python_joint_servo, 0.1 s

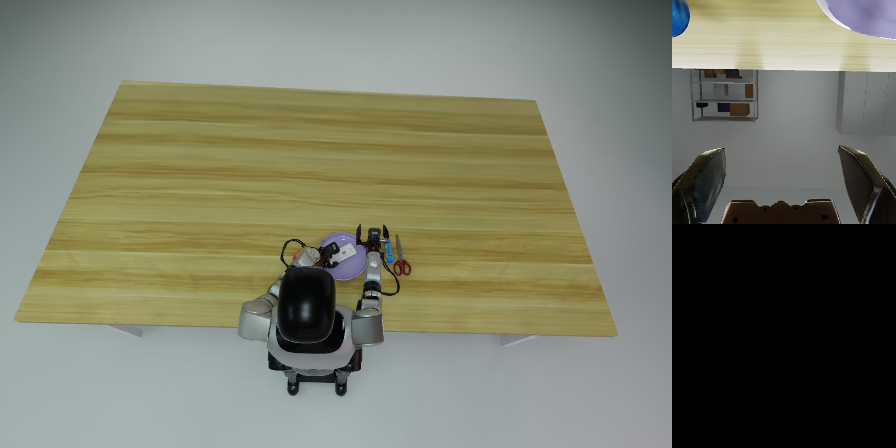R joints -24 -7 -8 44 4 -10 6, 423 -180 104, 98 1 -21, -1 100 -2, 80. L joints -38 -4 -24 51 16 26 -33, 328 -47 19, 34 -54 -77, 86 52 2, 47. Camera -168 -50 1225, 47 0 -88, 4 -100 2
right.servo_j([-0.415, -0.117, -0.137, 0.765, 0.062, -0.171, 0.106])
right.gripper.move(0.080)
left.servo_j([-0.661, -0.078, -0.414, 0.888, 0.282, 0.453, -0.580])
left.gripper.move(0.047)

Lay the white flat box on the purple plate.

left.servo_j([-0.666, -0.085, -0.414, 0.899, 0.279, 0.467, -0.583])
left.gripper.move(0.002)
